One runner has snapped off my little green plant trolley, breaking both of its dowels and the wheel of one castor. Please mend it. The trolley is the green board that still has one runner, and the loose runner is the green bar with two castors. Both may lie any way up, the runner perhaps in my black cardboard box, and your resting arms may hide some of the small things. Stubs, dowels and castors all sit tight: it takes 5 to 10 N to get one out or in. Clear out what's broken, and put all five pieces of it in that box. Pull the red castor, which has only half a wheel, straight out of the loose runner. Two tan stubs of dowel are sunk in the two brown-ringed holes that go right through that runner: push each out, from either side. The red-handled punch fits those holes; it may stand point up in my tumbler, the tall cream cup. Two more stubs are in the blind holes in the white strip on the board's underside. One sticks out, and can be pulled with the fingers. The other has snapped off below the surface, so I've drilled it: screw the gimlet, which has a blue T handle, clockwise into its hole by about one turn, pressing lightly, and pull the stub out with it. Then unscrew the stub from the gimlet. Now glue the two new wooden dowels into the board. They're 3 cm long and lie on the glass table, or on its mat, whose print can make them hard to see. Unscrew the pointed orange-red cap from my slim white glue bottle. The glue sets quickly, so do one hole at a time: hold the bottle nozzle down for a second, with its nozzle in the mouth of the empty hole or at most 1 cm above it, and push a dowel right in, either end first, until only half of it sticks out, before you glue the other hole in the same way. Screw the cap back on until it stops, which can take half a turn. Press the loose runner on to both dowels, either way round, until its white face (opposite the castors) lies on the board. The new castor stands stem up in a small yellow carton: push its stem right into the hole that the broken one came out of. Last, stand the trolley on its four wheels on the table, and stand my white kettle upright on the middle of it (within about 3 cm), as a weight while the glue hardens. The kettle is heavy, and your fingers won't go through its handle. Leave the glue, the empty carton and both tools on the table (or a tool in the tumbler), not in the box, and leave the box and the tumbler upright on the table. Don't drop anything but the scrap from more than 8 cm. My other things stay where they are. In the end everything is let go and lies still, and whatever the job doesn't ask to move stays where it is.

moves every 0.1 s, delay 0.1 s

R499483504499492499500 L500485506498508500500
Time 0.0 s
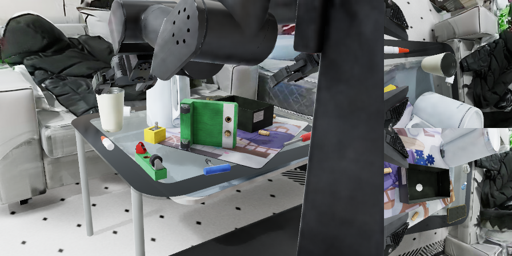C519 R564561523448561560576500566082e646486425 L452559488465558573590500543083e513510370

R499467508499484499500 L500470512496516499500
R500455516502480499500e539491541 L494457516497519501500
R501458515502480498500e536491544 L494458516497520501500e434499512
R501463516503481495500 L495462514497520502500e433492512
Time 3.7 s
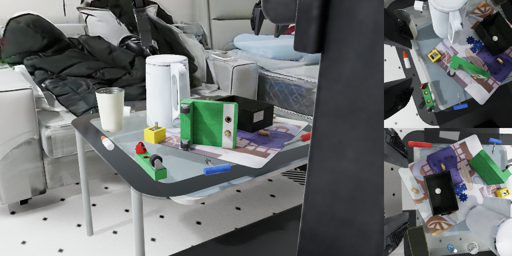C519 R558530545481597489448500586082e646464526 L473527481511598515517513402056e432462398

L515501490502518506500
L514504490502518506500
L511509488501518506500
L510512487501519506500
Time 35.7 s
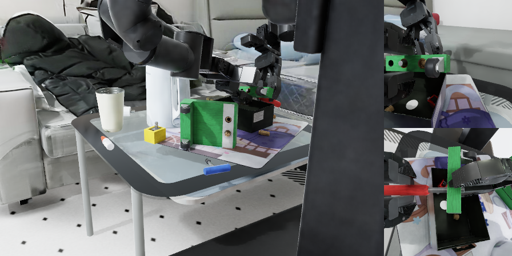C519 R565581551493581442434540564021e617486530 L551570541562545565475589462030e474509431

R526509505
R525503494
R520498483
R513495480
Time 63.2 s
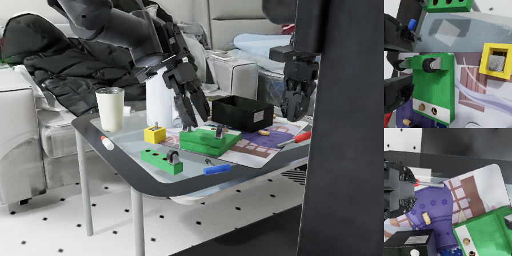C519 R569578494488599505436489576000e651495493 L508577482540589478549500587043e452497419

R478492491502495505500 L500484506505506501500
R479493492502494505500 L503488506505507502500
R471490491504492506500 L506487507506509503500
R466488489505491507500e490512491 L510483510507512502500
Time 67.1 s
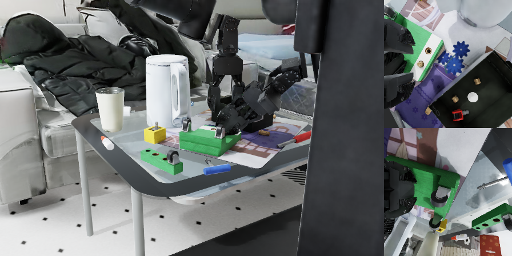C519 R520586493434571524428430507000e638506491 L526578505500600500600500505037e465483458

R503503499500501500500 L502520497
R503503499 L501511498
R502503499 L501508498
R501503499 L501509499e505509496
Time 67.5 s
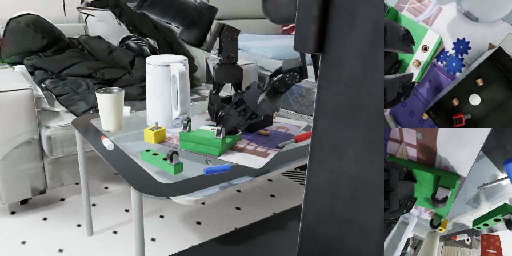C519 R521586493434570525429430508000e638506491 L526584504500600500600500504037e467485459

R502503499 L501510498e506511495
R502503499 L502508499500501500500
R502503499 L501505500
R502503499 L501505500
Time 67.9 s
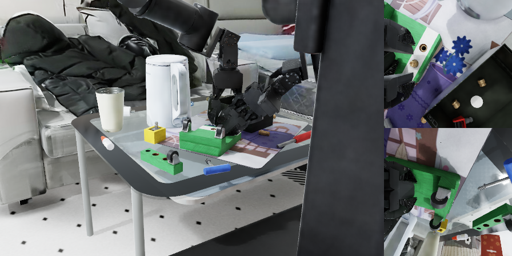C519 R521586493433570525429430508000e638506491 L526587504500600500600500503037e469488458

R501504499 L500507499
R501504498 L501508498
R501503499 L501505498
R501502499 L501502499e502506496
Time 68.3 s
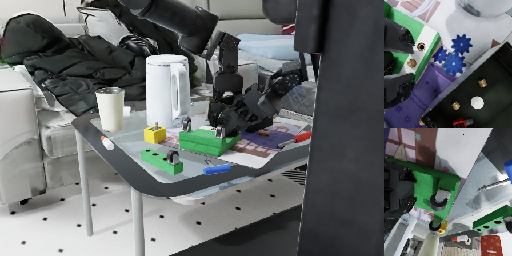C519 R521587493434570525429430508000e638507490 L526590504500600500600500503037e470489458

Le502505497
L500500500499499500463
L499500500500499500463
L500500500500499500473
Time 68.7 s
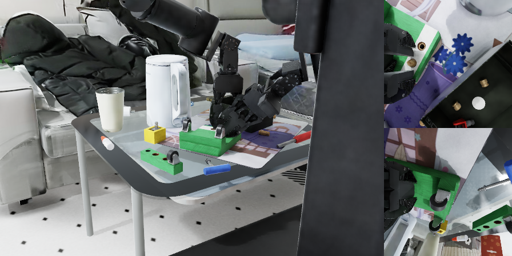C519 R521587493433570525429430508000e638507490 L527590504500600500600500503021e471490457

L500501499500500500486
L500501499500500500486
L500500500500500500486
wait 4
R501502499
R501504499
R501505499
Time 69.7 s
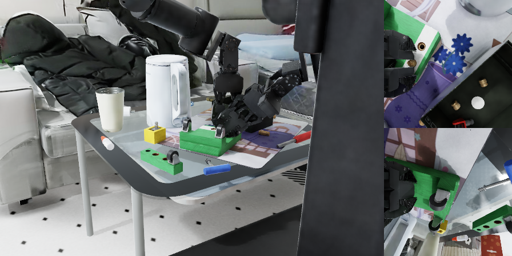C519 R520587493433570525429430508000e637507490 L527590504500600500600500503015e471490457

R500500500
R500500500500500500500
R500499500
hold
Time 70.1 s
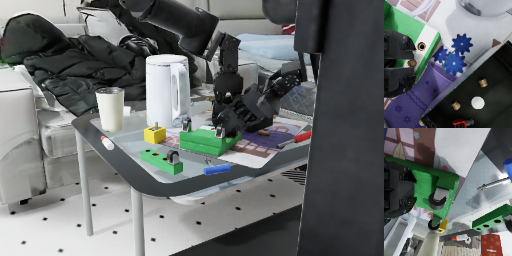C519 R520587493433570525430430508000e637507490 L527590504499600500600500503015e471490457

R500500500
R500501500
R500502500
R501503500
R501503500
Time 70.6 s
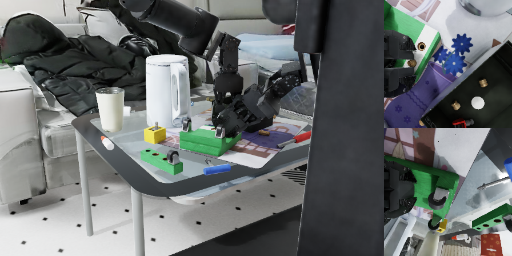C519 R520587493432569525430429508000e637507490 L527590504499600500600500503015e471490457

R502503500
R502503500
R502503500
R502503500
R502503500
R502503500
R502503500
R502503500 L500497500
R502503500 L500494500
R502503500 L500490500
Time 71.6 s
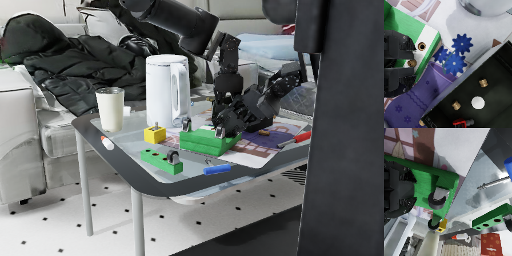C519 R519587492432569525430429508000e637507490 L527590504499600500600501503015e470490457

R502503501 L500486501
R502503501 L500481501
R502503501 L500477501
R502503501 L499485503
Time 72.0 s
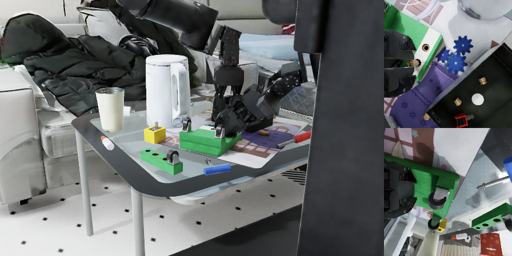C519 R519587492432569525430429508000e637507490 L527584503500600500600500503015e469489457

R503503501 L498494504
R503503501 L498499502e500503497
R502503501 L498499502e500503497
R502503501
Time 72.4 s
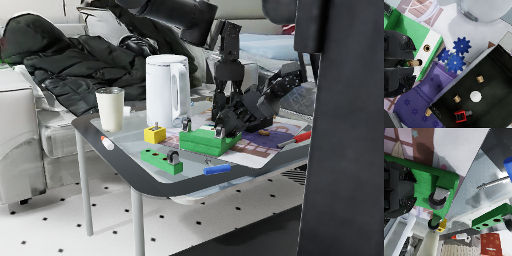C519 R519587492432569525430429508000e637507490 L527582504500600500600500503015e468488456

R502503501 L498499502
R502503501 L498499501
R502503501
R503503501
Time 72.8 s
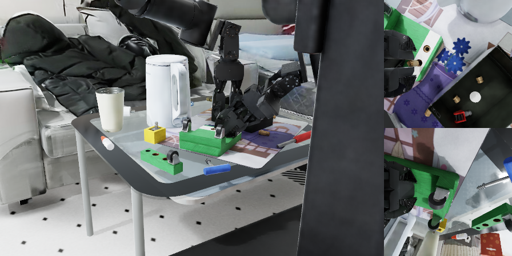C519 R519587492432569525430429508000e637507490 L527581504500600500600500503015e467488456

R502503501
R502503501
R503503501
R503503501
R502483499500500498500 L514481501503501494490
R501464497499499496500 L528462503506501489490
R494451489497495493533 L534453510509501486490
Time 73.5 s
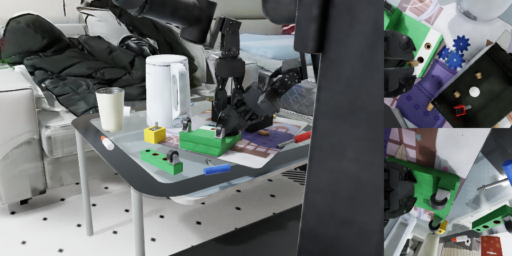C519 R521585492435572524427432508000e637507491 L530577504505600503600495502015e466488455

R490450484496493489533 L533454516510502485490
R488461481496491488527 L522469521509502488490
R487473480495491488511 L511483524507501491490
R488484480495490487500 L506490524505500493490
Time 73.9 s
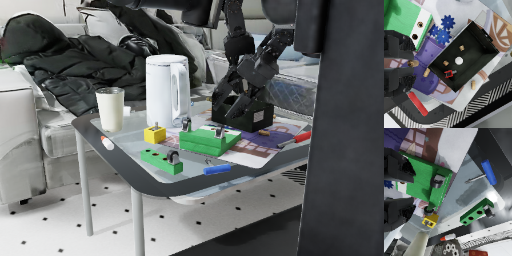C519 R520571485449585514415448504030e634506497 L542562510523596515597477498015e462486453

R488487481495490487500 L506490525505500493490
R488491483494490487500 L504495527505501493490
R489494484494491488500 L501501529505501494490
R490496486494491488500e464507505 L498504531504500495490
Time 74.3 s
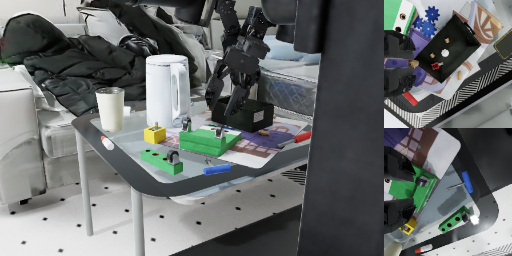C519 R518568475467594498406467495032e620510500 L543560520533592521594467495015e462485455

R491498484493490487500 L499503530504501494490
R490501486493490488500 L499503526504501495490
R490503486493490489500 L498503522503500497490e507501505
R491509485492490488500 L500503520502500497490
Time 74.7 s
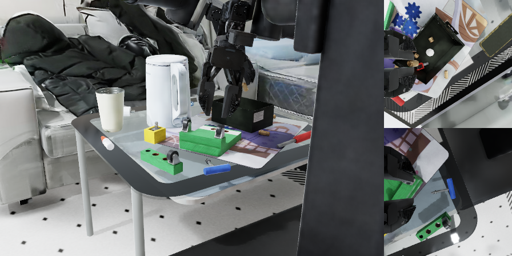C519 R515568466488598483403485483032e605512502 L542561531539588526592461492015e464484457

R491513485491490488500e460494511 L501503519502500496490
R494509495496495493500e475491514 L500502512
R496512501499497497500 L500500508501500499490
R498515495498497497500 L502500506501501499490
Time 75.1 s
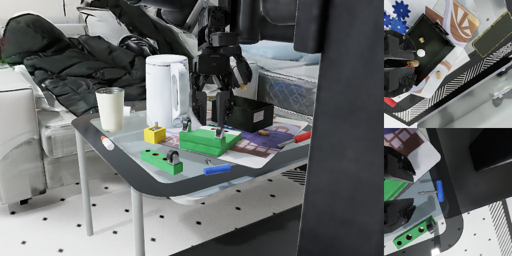C519 R513572460503596473404496473032e593511504 L542563537542586528590458491015e466484459

R498516496498498497500 L501500506501501499490
R497512497498498498500e487493509 L501500505
R498509498499498498500e488491512 L501501504501500499490
R497507501500498499500 L501501503
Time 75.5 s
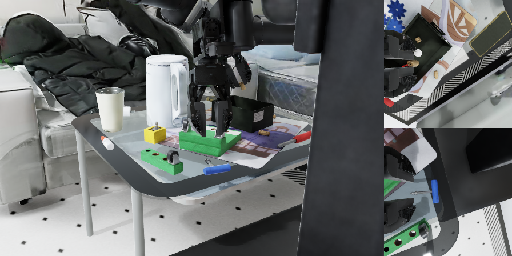C519 R513578458508595469405499470032e589510505 L542563539544585529590457490015e467483460

R498507499499498499500 L501501503
R498507499 L500501503
R498506499499499499500 L502500503
R498505498e491494507 L502500502501501499490
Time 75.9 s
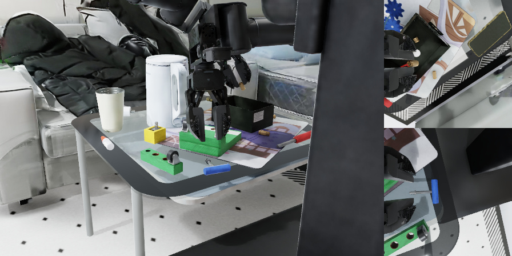C519 R513581457511594468405500468032e586508507 L541563540544585530590457490015e467483460

R498503500e492494508 L502500501
R498501503
hold
hold
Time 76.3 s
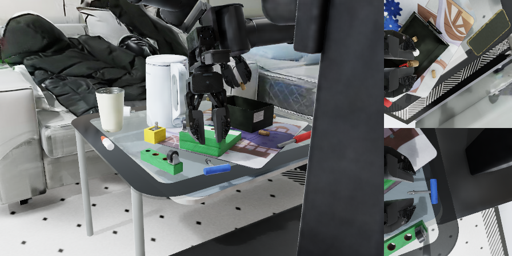C519 R513582457512594467405501468032e584507508 L542563541545584530589456489015e468483461

hold
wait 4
R500512496500498500500 L500500500500500500530
R501522493500497500500 L500500500500500500530
R504519496 L500500500500500500526
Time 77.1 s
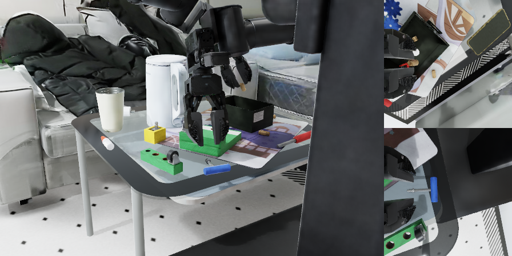C519 R512586455511594468406499465032e583507507 L542563541545584530589456489033e468483461

R504517497500498499500 L500500500500500500512
R501516496
R503515496
R503513497
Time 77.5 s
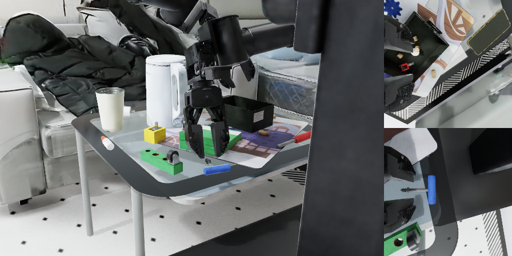C519 R512591454512594468407500464032e582508505 L542563541545584530589456489044e468483461

R503511496
R503508497
R502504498 L500497500
R501502500 L500494500
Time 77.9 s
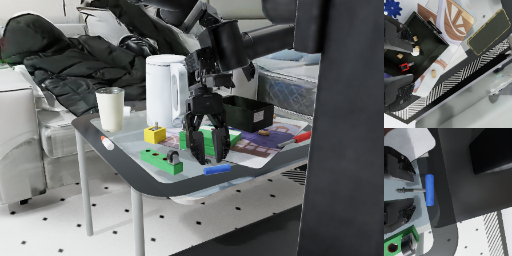C519 R513594453512594468407500464032e581508504 L542563541545584530589456489044e468483461

L499492500
L499492500
R501501500500500500467 L499495500
R501501500500499500467 L500497500
